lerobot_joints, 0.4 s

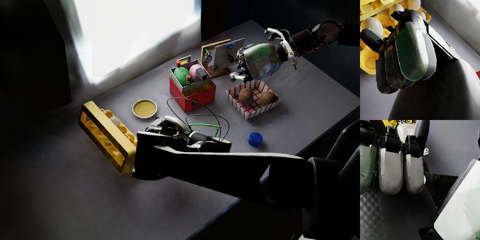R joints 1 -38 34 -142 31 19, 390 -92 232, 29 -4 -96, -10 -100 1, 65, tips 34 116 80, 39 25 87, 23 72 13, 39 70 2, 56 70 -11. L joints 48 -80 52 99 87 29, 387 281 90, 3 87 -49, 97 -15 -21, 26, tips 25 -100 76, 22 -47 78, 15 -74 14, 32 -74 2, 48 -75 -9. Camera -154 505 959, 52 -34 -78, -55 -84 0
{"right_j1.pos": 1.1, "right_j2.pos": -38.2, "right_j3.pos": 34.0, "right_j4.pos": -142.0, "right_j5.pos": 31.2, "right_j6.pos": 18.7, "right_grip.pos": 68, "right_thumb_x.pos": 33.5, "right_thumb_y.pos": 115.7, "right_thumb_z.pos": 79.9, "right_index_x.pos": 38.8, "right_index_y.pos": 24.7, "right_index_z.pos": 86.6, "right_middle_x.pos": 22.7, "right_middle_y.pos": 71.6, "right_middle_z.pos": 12.7, "right_ring_x.pos": 39.1, "right_ring_y.pos": 70.1, "right_ring_z.pos": 1.5, "right_little_x.pos": 56.1, "right_little_y.pos": 69.8, "right_little_z.pos": -11.4, "left_j1.pos": 48.5, "left_j2.pos": -79.7, "left_j3.pos": 51.6, "left_j4.pos": 99.4, "left_j5.pos": 86.9, "left_j6.pos": 29.4, "left_grip.pos": 27, "left_thumb_x.pos": 24.5, "left_thumb_y.pos": -99.8, "left_thumb_z.pos": 75.9, "left_index_x.pos": 22.5, "left_index_y.pos": -46.9, "left_index_z.pos": 78.3, "left_middle_x.pos": 15.5, "left_middle_y.pos": -74.0, "left_middle_z.pos": 13.9, "left_ring_x.pos": 31.6, "left_ring_y.pos": -74.4, "left_ring_z.pos": 1.9, "left_little_x.pos": 48.0, "left_little_y.pos": -74.9, "left_little_z.pos": -8.9}

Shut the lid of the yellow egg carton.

{"right_j1.pos": -2.3, "right_j2.pos": -62.9, "right_j3.pos": 57.1, "right_j4.pos": -139.0, "right_j5.pos": 27.8, "right_j6.pos": 15.2, "right_grip.pos": 51, "right_thumb_x.pos": 34.4, "right_thumb_y.pos": 111.3, "right_thumb_z.pos": 79.7, "right_index_x.pos": 39.5, "right_index_y.pos": 29.9, "right_index_z.pos": 85.8, "right_middle_x.pos": 22.6, "right_middle_y.pos": 71.6, "right_middle_z.pos": 12.6, "right_ring_x.pos": 39.1, "right_ring_y.pos": 70.1, "right_ring_z.pos": 1.5, "right_little_x.pos": 56.1, "right_little_y.pos": 69.8, "right_little_z.pos": -11.4, "left_j1.pos": 26.6, "left_j2.pos": -59.4, "left_j3.pos": 42.9, "left_j4.pos": 77.0, "left_j5.pos": 73.9, "left_j6.pos": 26.5, "left_grip.pos": 13, "left_thumb_x.pos": 25.0, "left_thumb_y.pos": -96.4, "left_thumb_z.pos": 75.0, "left_index_x.pos": 22.6, "left_index_y.pos": -49.2, "left_index_z.pos": 77.5, "left_middle_x.pos": 15.5, "left_middle_y.pos": -74.0, "left_middle_z.pos": 13.9, "left_ring_x.pos": 31.6, "left_ring_y.pos": -74.4, "left_ring_z.pos": 1.8, "left_little_x.pos": 48.0, "left_little_y.pos": -74.9, "left_little_z.pos": -8.9}
